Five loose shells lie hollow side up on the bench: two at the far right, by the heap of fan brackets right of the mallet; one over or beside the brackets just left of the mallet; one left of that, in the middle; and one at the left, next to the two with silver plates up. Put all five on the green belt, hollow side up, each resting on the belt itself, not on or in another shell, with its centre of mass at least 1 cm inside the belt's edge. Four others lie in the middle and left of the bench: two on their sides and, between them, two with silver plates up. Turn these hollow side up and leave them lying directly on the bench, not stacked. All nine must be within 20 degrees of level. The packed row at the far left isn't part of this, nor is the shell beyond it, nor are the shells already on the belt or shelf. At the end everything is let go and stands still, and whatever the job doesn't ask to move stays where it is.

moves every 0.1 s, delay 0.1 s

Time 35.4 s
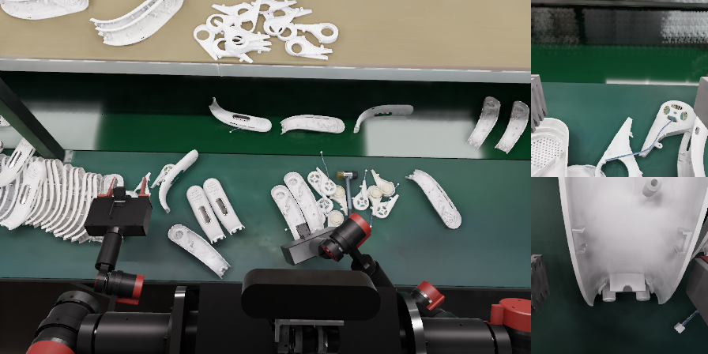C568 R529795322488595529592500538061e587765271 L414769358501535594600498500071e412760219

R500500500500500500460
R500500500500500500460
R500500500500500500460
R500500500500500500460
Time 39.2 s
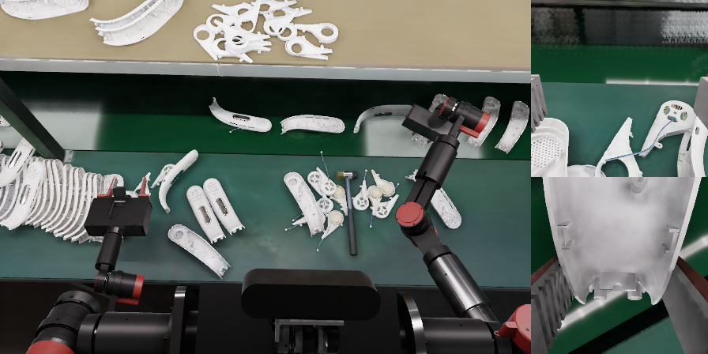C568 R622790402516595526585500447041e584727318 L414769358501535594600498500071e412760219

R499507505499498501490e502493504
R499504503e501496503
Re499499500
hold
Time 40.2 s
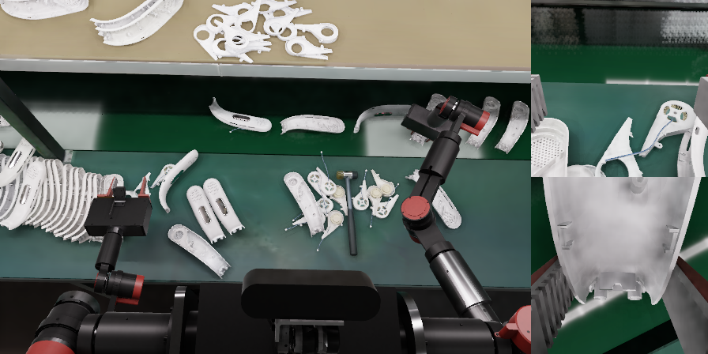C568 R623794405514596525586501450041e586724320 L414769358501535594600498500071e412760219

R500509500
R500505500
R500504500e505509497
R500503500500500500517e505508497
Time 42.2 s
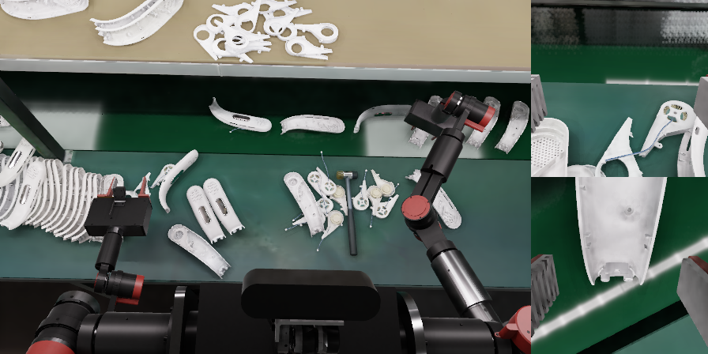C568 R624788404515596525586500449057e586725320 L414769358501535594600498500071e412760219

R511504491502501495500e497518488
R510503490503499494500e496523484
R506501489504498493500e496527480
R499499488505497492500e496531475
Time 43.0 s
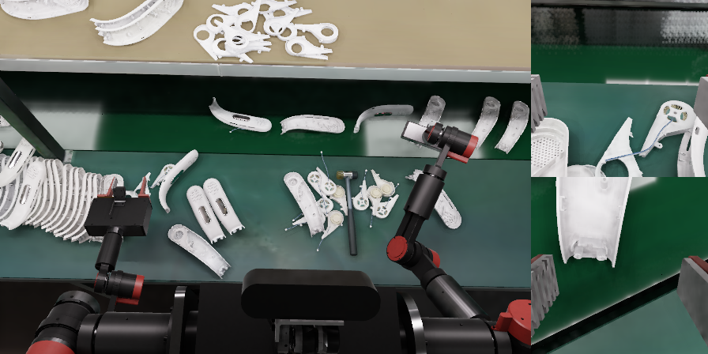C568 R621787396529587540590489458057e583746302 L414769358501535594600498500071e412760219

R438495480507481496500e497528457
R425496473506479498500e498525455
R416497466505477501500e498522455
R411497459505476502500e499518455
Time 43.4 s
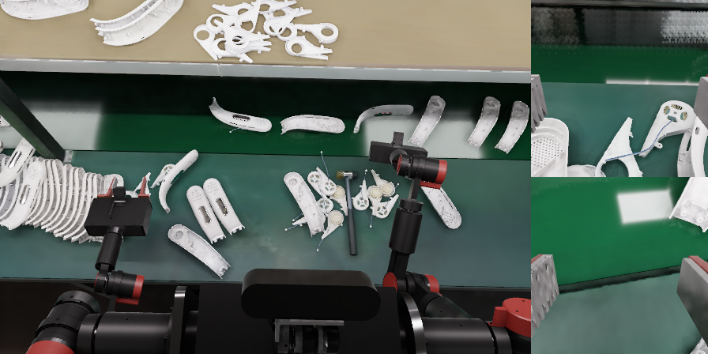C568 R593784388519581556598488483057e582757284 L414769358501535594600498500071e412760219

R411497451504476504500e499515456
R414497445502477505500e499511459
R422495444501479505500e500508464
R433494446501481505500e500505469
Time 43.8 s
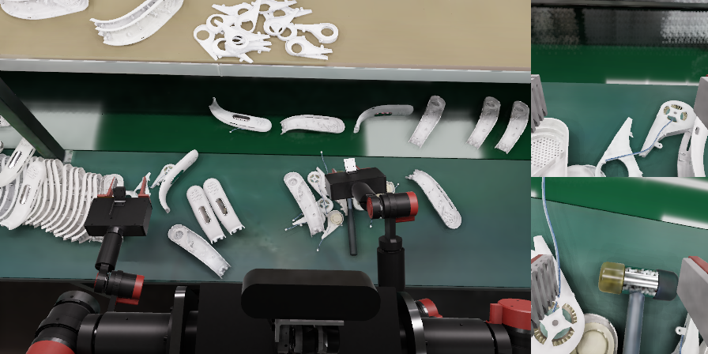C568 R556782368494578562598494517057e581763267 L414769358501535594600498500071e412760219

R446494452500484505500e501504474
R461495463500488504500e500502481
R478496478500493502500e500501489
R492499491e500500496
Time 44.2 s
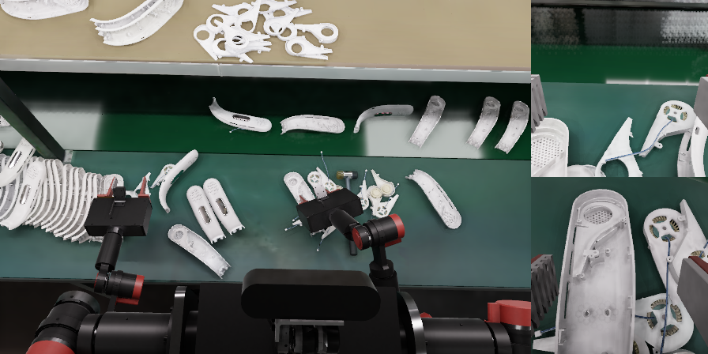C568 R535780351476577560593500537057e581765257 L414769358501535594600498500071e412760219

R498500498
hold
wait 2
R500506499500500500508
R500512499500500500508
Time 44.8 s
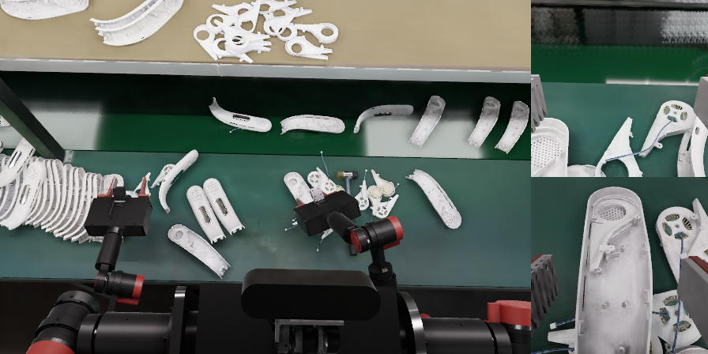C568 R534780350475577560592500538059e581765256 L414769358501535594600498500071e412760219

R500514498
R500510498
R499511499
R499513500
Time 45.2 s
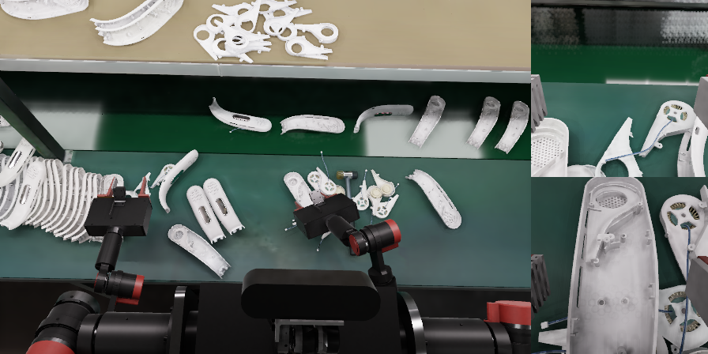C568 R534784349476577560592500538065e582765254 L414769358501535594600498500071e412760219

R500515499
R500514499
R501508500500501500460
R500502500500501500460
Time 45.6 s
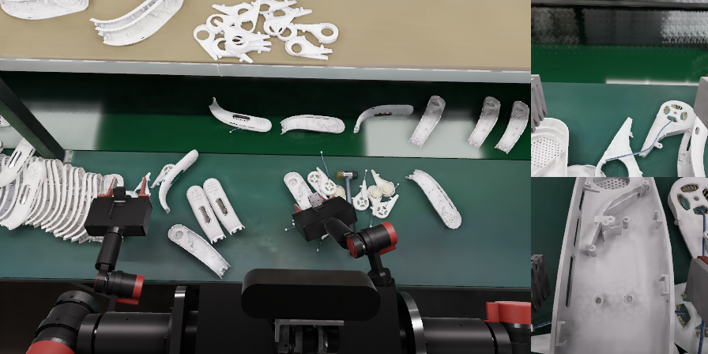C568 R534790349476576560592500538060e585766252 L414769358501535594600498500071e412760219

R500500500500500500460
R500500500500500500460
R500500500500500500460
R500500500500500500460
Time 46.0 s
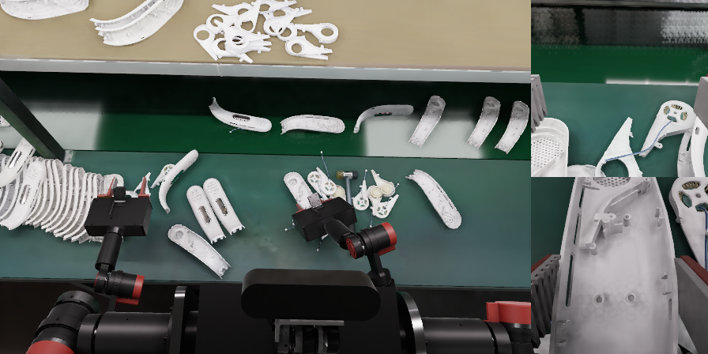C568 R534790349476576560593500538049e584766252 L414769358501535594600498500071e412760219

R500476500
R500452500
R505447515
R511452528
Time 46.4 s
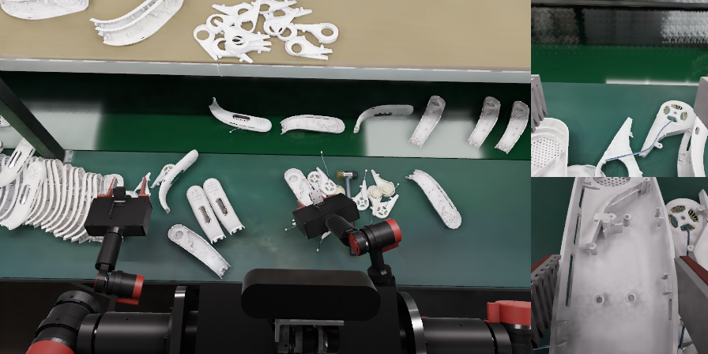C568 R534779349476577559592500538049e580764257 L414769358501535594600498500071e412760219

R516459538
R518465542
R519467544
R519467544
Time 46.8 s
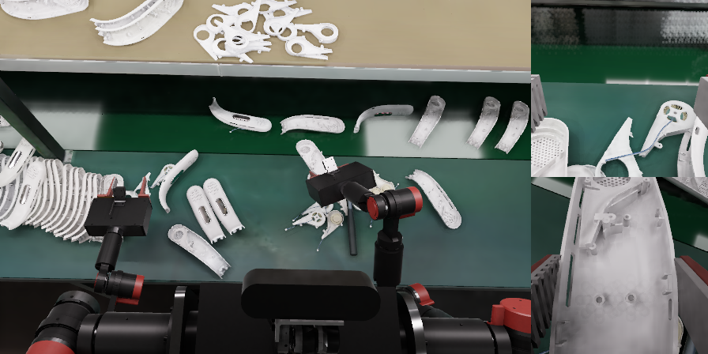C568 R542763365476577559593500537049e576758278 L414769358501535594600498500071e412760219

R519467545
R520467545
R512480525
R503493507
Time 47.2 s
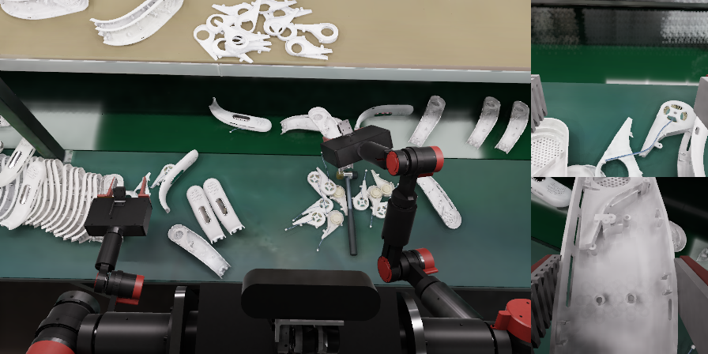C568 R550750382476577560593500537049e578749296 L414769358501535594600498500071e412760219

hold
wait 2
R508502507500503501490e502500501
R531507526500510501490e506498506
R562514548500520501490e512496512
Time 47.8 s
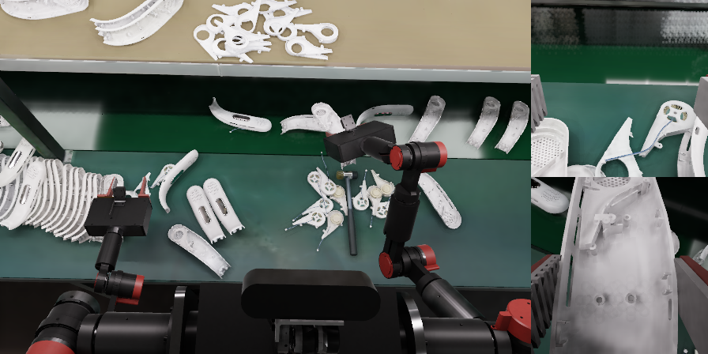C568 R553750386477576560594501534049e579748299 L414769358501535594600498500071e412760219

R592521561500528502490e517493517
R616528562500532501490e521491520
R629533553499534500490e525489521
R631536540499532499490e527488521
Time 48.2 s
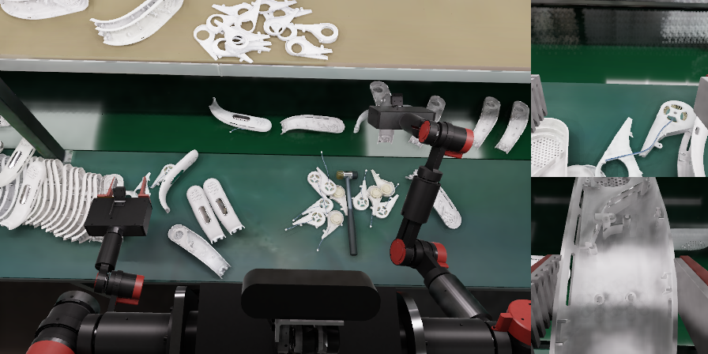C568 R594761409502577564600503493049e586745305 L414769358501535594600498500071e412760219

R623537527500528498490e527488519
R606534516501523499490e525489516
R584529508501518499490e522489513
R559521504500512499490e517491510
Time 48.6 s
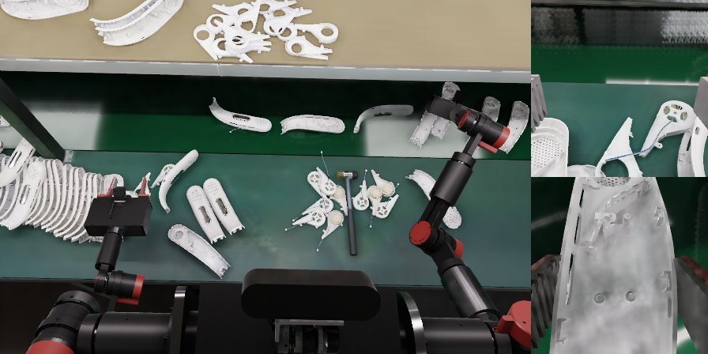C568 R643776418528576558590501456049e597741312 L414769358501535594600498500071e412760219

R533512502500506499490e511494506
R512504501e504498502
hold
hold
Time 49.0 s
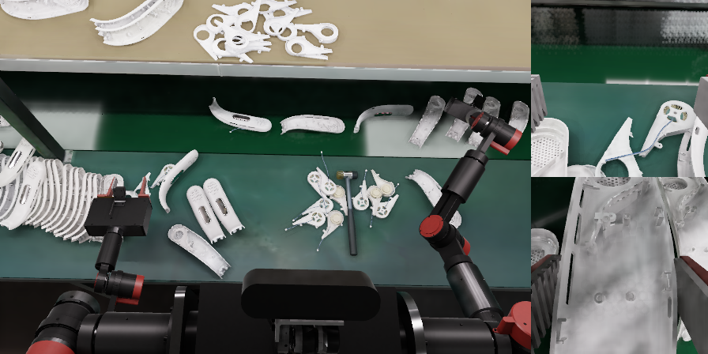C568 R656781418534576555585500448049e601739314 L414769358501535594600498500071e412760219

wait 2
R500506500
R500512500
R500514500
R500515499
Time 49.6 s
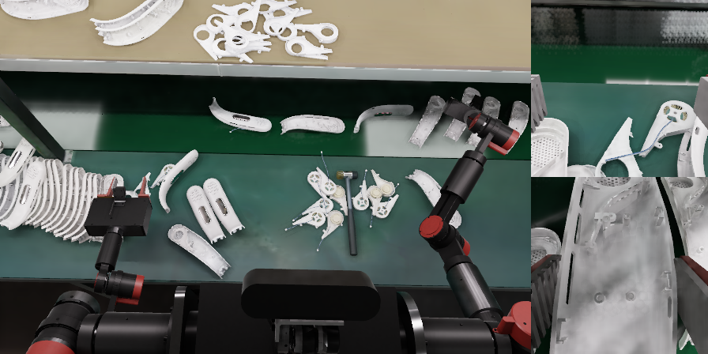C568 R656782419534576556586500448049e601739314 L414769358501535594600498500071e412760219

R500515499
R500515500
R500514500
R501512499
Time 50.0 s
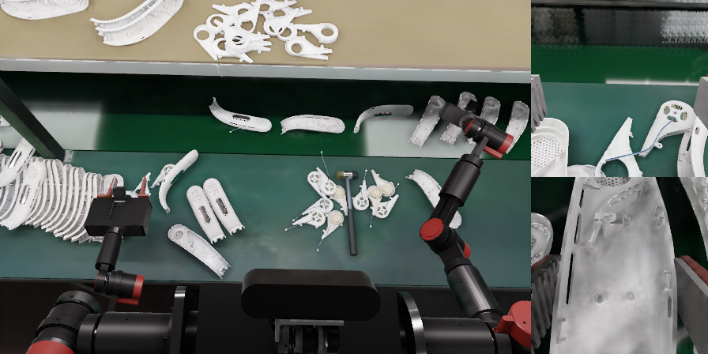C568 R655788419534576556586500448049e602741313 L414769358501535594600498500071e412760219

R501508499
R500505500
R500503500500500500517
R500501500500500500517
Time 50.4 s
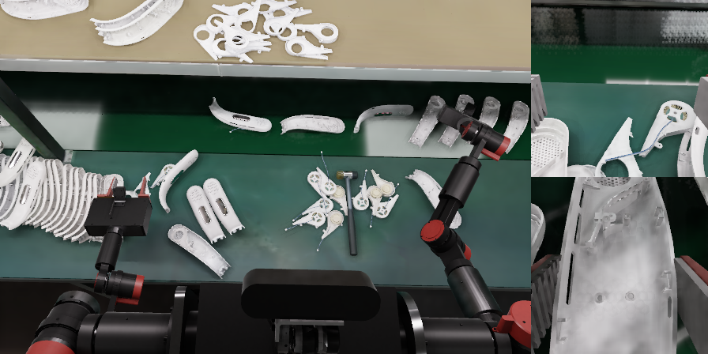C568 R655792419534576556586500448050e603741312 L414769358501535594600498500071e412760219

R500500500500500500514
hold
hold
hold
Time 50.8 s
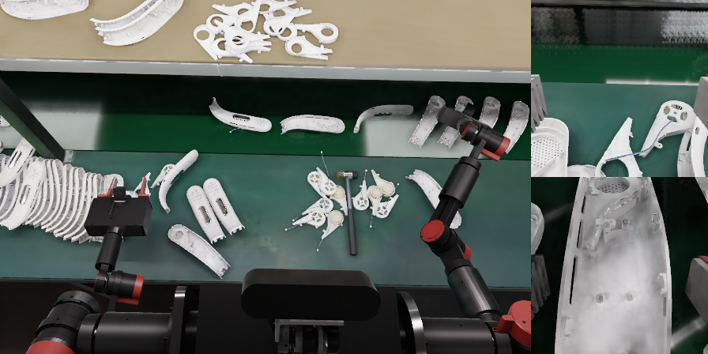C568 R655792419534576556586500448065e602741312 L414769358501535594600498500071e412760219

hold
R500480500
R500460500
R503453486501500500505
R505455471500500501505
R503476480
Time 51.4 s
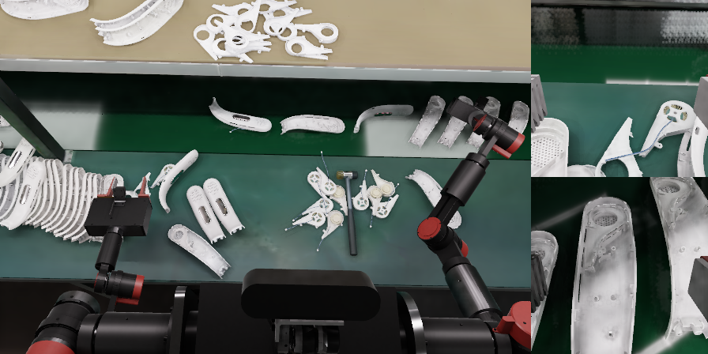C568 R657777415534576556585501448068e600740313 L414769358501535594600498500071e412760219

R500494496
hold
hold
hold
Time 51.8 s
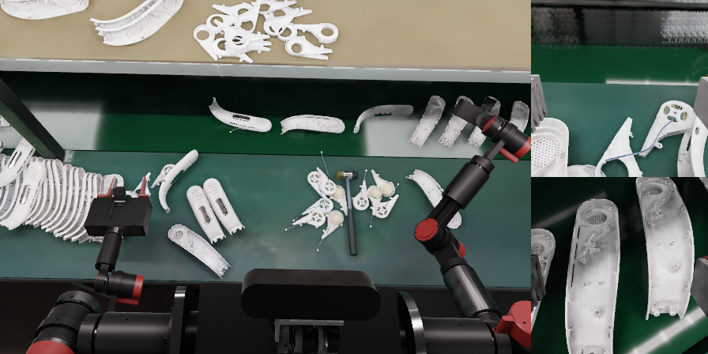C568 R658773411534576556585501447069e599740312 L414769358501535594600498500071e412760219

L503501502e500501502
L512505506499503499500e500504509
L525509513497507499500e499509518
L539512518495511498500e499513528
L553512522495515499500e499514536
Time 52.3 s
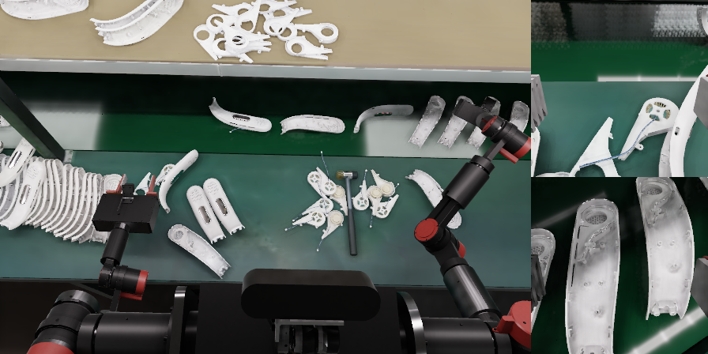C568 R658773412534576556585501447069e599740312 L421772361508539592600497493071e412762224

L567511523495519500500e499515544
L579508521495524501500e499514552
L588504515495530504500e499511559
L593500506496534507500e499507565
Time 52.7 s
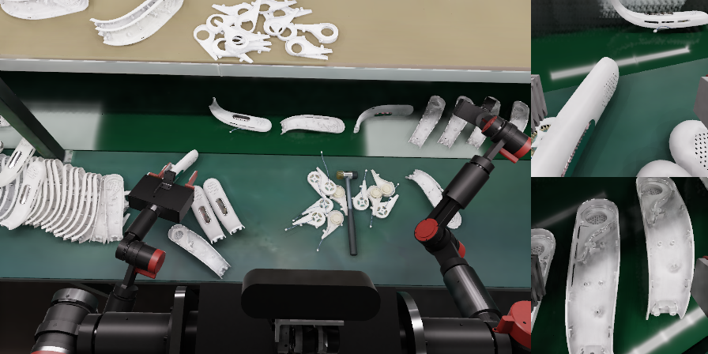C568 R658773412534576556585501447069e599740312 L447777369530545584595496468071e412767240

L594496496498538509500e498501568
L590494484500542513500e499495571
L579495472502544516500e499489572
L563496463504545518500e499482570
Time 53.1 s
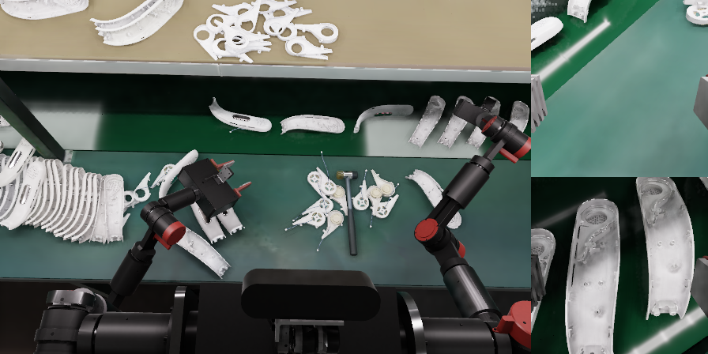C568 R658773412534576556585501447069e599740312 L491777364566557549555509417071e412767272

L545499458505546520500e499475568
L526502457505546521500e500470565
L506503459505544522500e500465560
L489503463505541522500e499462553
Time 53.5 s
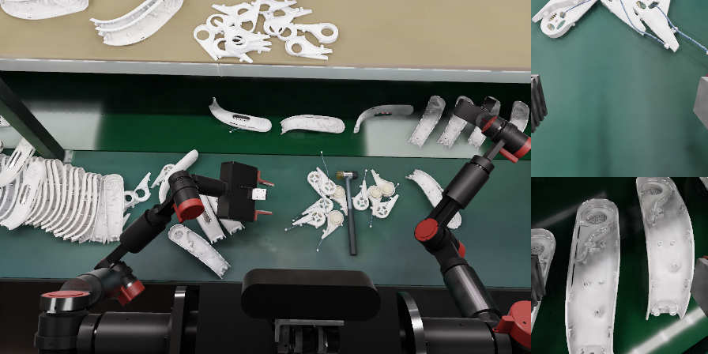C568 R658773412534576556585501447069e599740312 L507778345565576507484523404071e413757299

L476503470505538521500e499461546
L468500478503534520500e500461540
L465497484502530519500e501463534
L465494490501525516500e501467527
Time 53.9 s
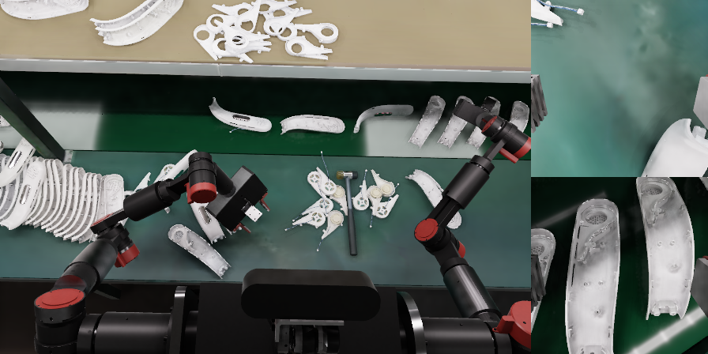C568 R658773412534576556585501447069e599740312 L497779332536592484430515430071e413741318

L469494494500519513500e500473520
L476494497500513510500e500480514
L486496499500508506500e500488508
L495499500500503502500e500495503
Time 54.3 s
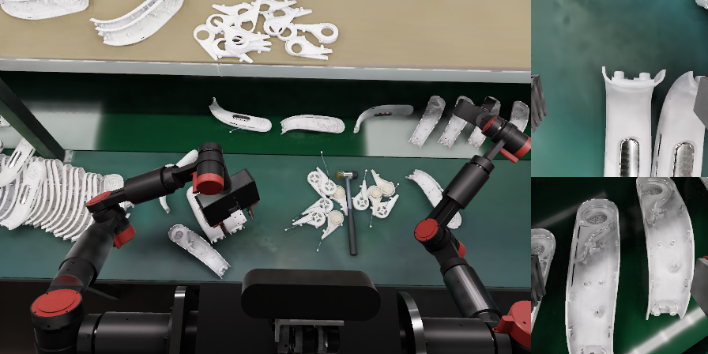C568 R658773412534576556585501447069e599740312 L485777330514597478413502450071e413731326

hold
hold
hold
hold
L499506500500500500474
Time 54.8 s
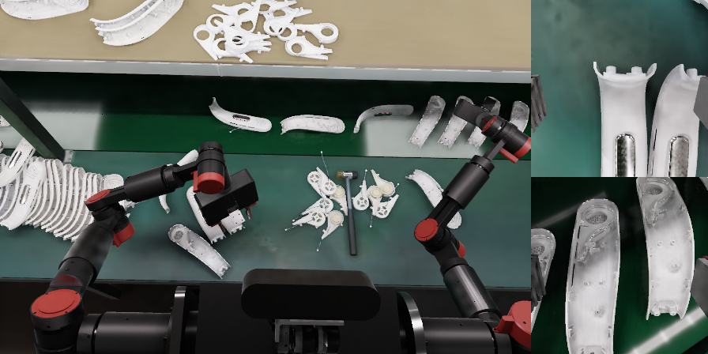C568 R658773412534576556585501447069e599740312 L485777330513597478413500451071e413731326

L499512499500500500474
L499514499500500500483e507521487
L499512499500500500494e510524484
L501513498
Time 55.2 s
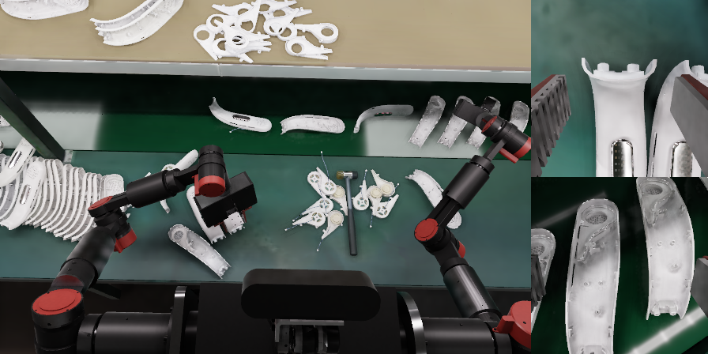C568 R658773412534576556585501447069e599740312 L484781330512597478412500452048e414735323

L500513500
L500514500e507517487
L500514500e510520484
L501515498
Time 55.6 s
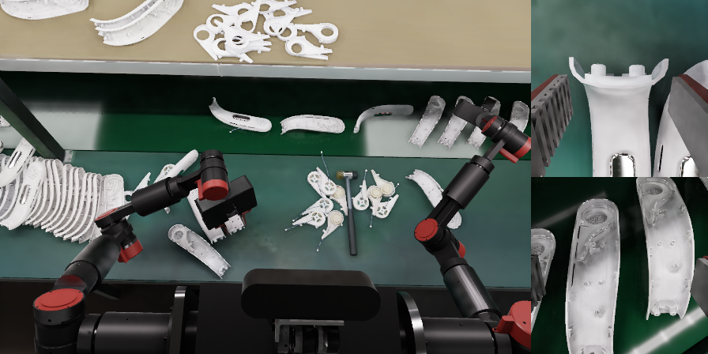C568 R658773412534576556585501447069e599740312 L483786330512597478412500452046e416740319

L500515499
L500511500
L500507500e509511489
L500506500e511513488
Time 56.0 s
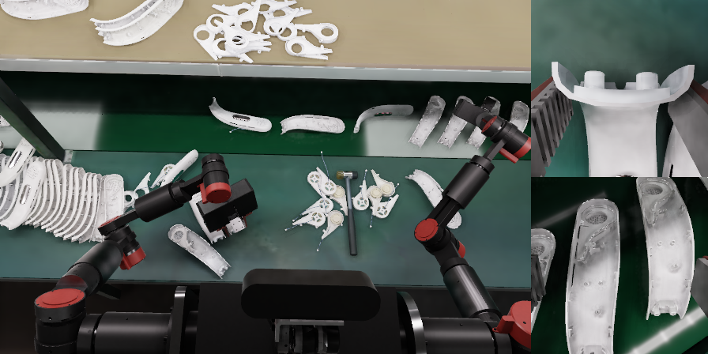C568 R658773412534576556585501447069e599740312 L484792330512597478412500452046e417744316

L501504499499500500460
L500501500499500500460
L500500500500500500460
L500500500500500500460
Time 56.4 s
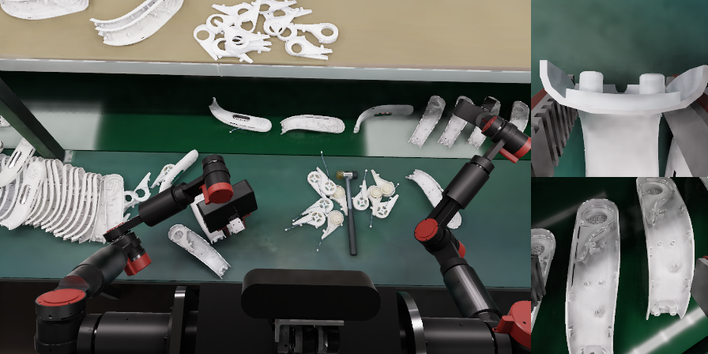C568 R658773412534576556585501447069e599740312 L484793330512597477412500452041e419747313

L500500500500500500460
L500476500
L500452500
L502467501
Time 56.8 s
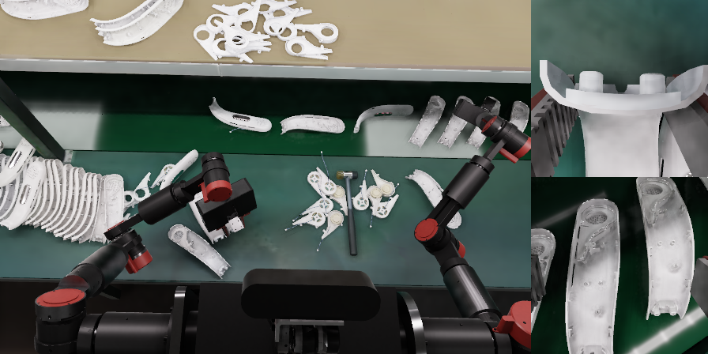C568 R658773412534576556585501447069e599740312 L483787330512597477413499451041e420746314

L501491500
hold
hold
L508497500500498496490e500503497
L529486499499494485490e503509491
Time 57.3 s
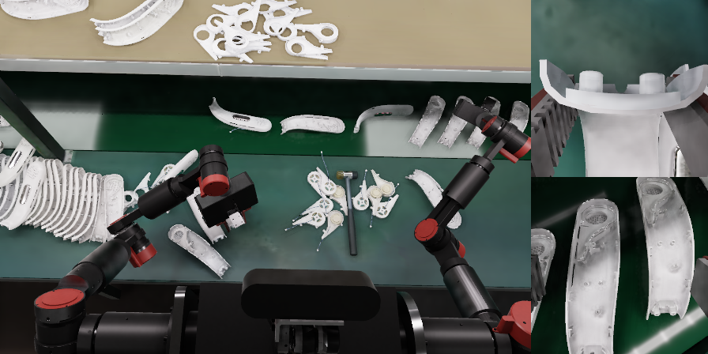C568 R658773412534576556585501447069e599740312 L485781330513596477413501451041e422744316

L552469500498488471490e507517483
L564449505497483461490e510522475
L559431515496478457490e513524470
L541418527496474455490e514524466
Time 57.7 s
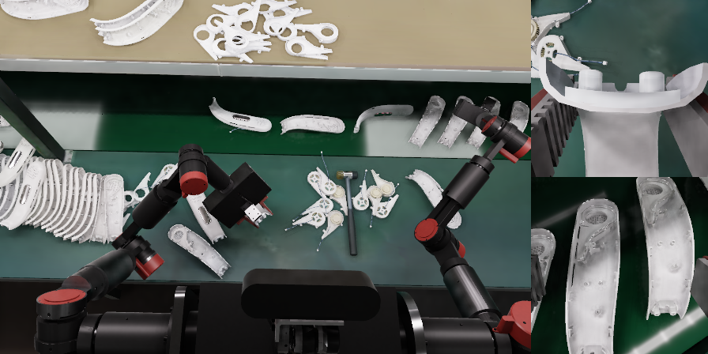C568 R658773412534576556585501447069e599740312 L503768330551584480427529438041e424750310

L518417535496473458490e514522465
L497426536497475464490e513518468
L485443531498480473490e510513474
L486467519499487484490e506507484
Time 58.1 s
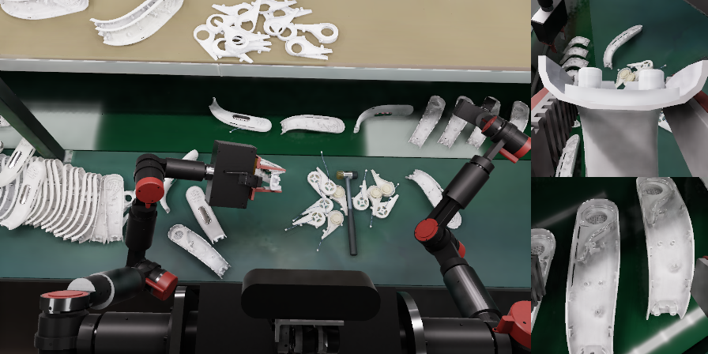C568 R658773412534576556585501447069e599740312 L512732345594533508488554416041e430759295

L494488507500495494490e503503493
L499498501
hold
hold
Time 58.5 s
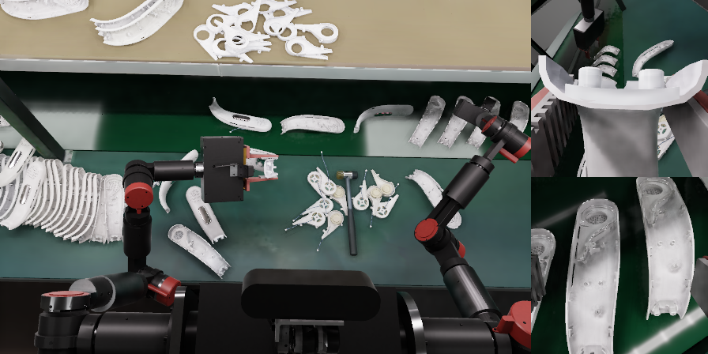C568 R658773412534576556585501447069e599740312 L509726349596524515500554416041e431761292

hold
R498500501e499501499
R492500503502500502500e499502498
R484499507504499505500e499503497
R475500510504499508500e499503497
R467499511505499510500e499503497
R459499512506498512500e499505496
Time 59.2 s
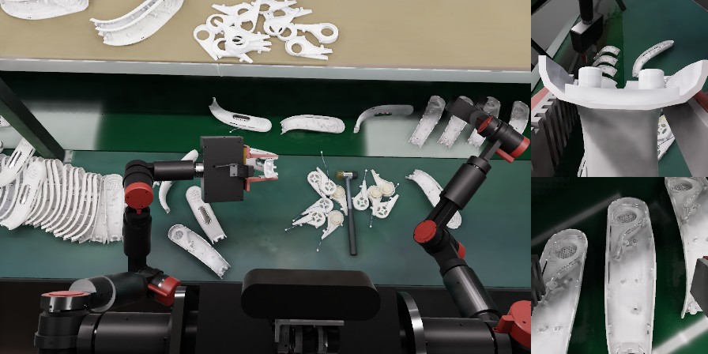C568 R650772415526575561585511449069e598741312 L509726349596524515500554416041e431761292

R452499513506497514500e500505495
R446498512505497517500e500505495
R439497509505497519500e499506495
R433497506504496520500e499507493
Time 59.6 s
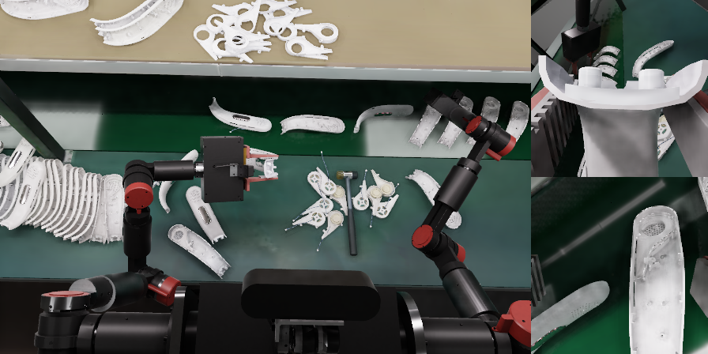C568 R628771421507573568581536454069e598744309 L509726349596524515500554416041e431761292

R428497501502495522500e499507493
R425495496501494524500e500507493
R422494491499494525500e500508492
R421494484496493526500e499508492
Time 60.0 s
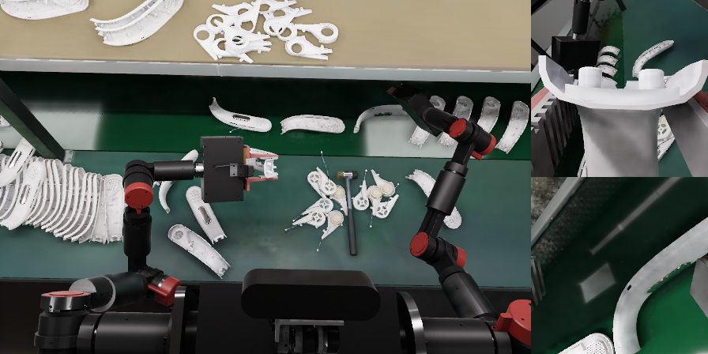C568 R601770422481568571570560461069e598747307 L509726349596524515500554416041e431761292

R422493478494492526500e499508491
R423491472492492526500e499508490
R426489467490492526500e499509490
R430488462489492525500e500509490
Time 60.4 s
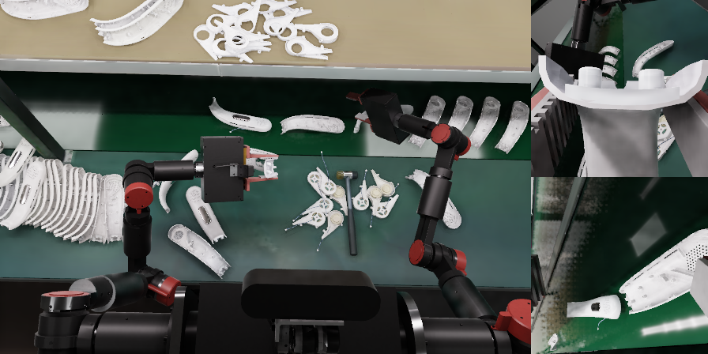C568 R563765413445557560542582460069e597750303 L509726349596524515500554416041e431761292

R436488458487491524500e500509490
R441487455485490523500e500507491
R448485454484491521500e500507491
R455484455484491519500e500507491
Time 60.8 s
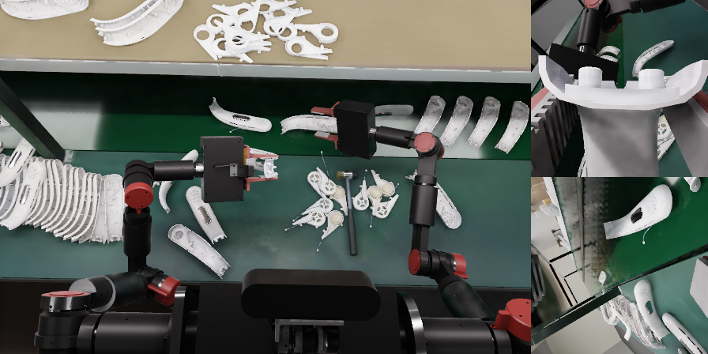C568 R538760397422544544520584450069e597753299 L509726349596524515500554416041e431761292

R460484456484490518500e500506492
R466484458484491517500e500506492
R473484460485492515500e500506492
R479485464486492512500e500505493
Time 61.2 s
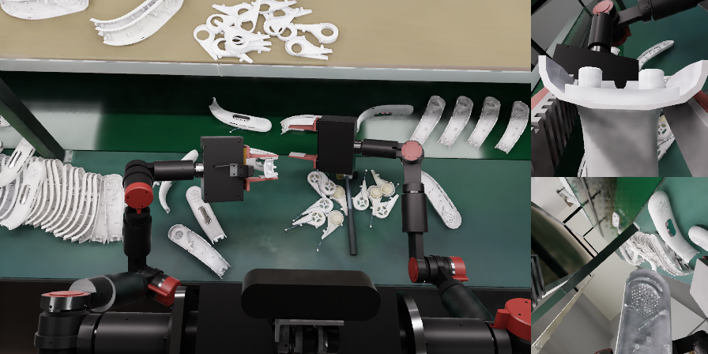C568 R519753377406526521504572430069e597756295 L509726349596524515500554416041e431761292

R483487469487492510500e500503495
R487489474489494509500e500503496
R491491480491495507500e501503495
R494493486494496505500e500502498
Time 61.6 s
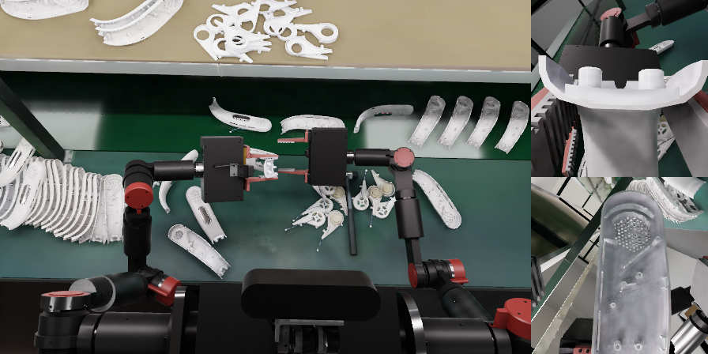C568 R512747365401514507502559419069e597757293 L509726349596524515500554416041e431761292

R497496492497498503500e500501498
R499499497e500501499
hold
hold
